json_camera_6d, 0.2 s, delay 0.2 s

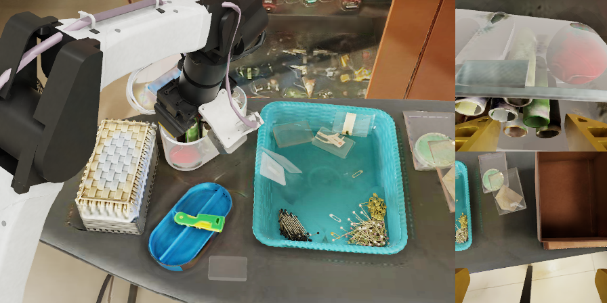R 419 -11 519, 8 17 98, 98 16 -11, 94. L -60 -56 862, -21 40 89, -68 59 -43, 47. Camera 709, 0 -61 -79
{"right": {"position": [0.419, -0.011, 0.519], "rotation": [0.173, -0.973, 0.154, 0.981, 0.156, -0.112], "gripper": 0.094}, "left": {"position": [-0.060, -0.056, 0.862], "rotation": [0.700, 0.698, -0.151, -0.684, 0.593, -0.426], "gripper": 0.047}}

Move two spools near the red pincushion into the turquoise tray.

{"right": {"position": [0.419, -0.011, 0.519], "rotation": [0.173, -0.973, 0.153, 0.981, 0.157, -0.112], "gripper": 0.094}, "left": {"position": [-0.059, -0.056, 0.860], "rotation": [0.700, 0.698, -0.151, -0.685, 0.595, -0.421], "gripper": 0.046}}
